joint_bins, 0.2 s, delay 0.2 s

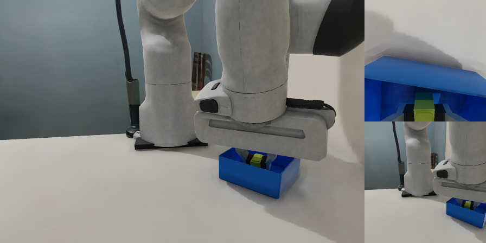R joints -78 -23 119 -164 79 141 43, 217 145 36, -26 18 -95, -54 -84 -1, 15. Camera 601 -3 233, -95 5 -30, 6 100 -3

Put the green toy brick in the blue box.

130 126 127 128 129 126 128 0
